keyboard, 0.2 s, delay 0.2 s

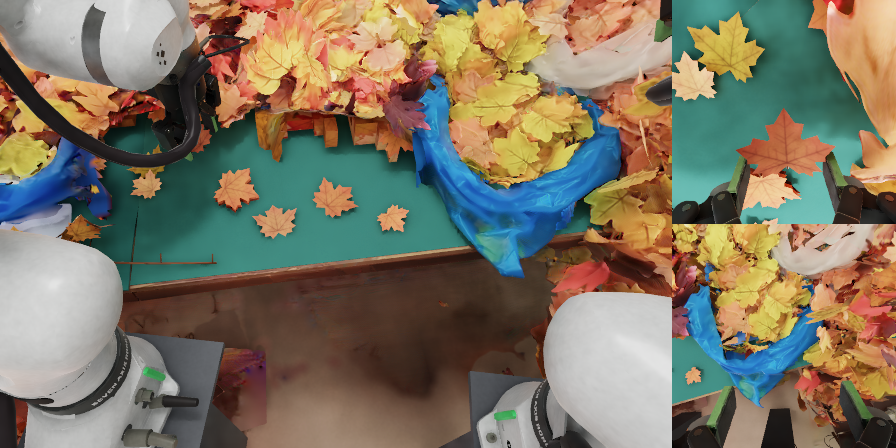R 396 302 426, 6 87 48, 100 -2 -9, 86. L -227 629 556, -1 100 1, 45 -1 89, 62. Camera 703, 2 85 52, 100 -3 0

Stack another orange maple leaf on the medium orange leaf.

L> d48 f18 s37 k1 e16 x16
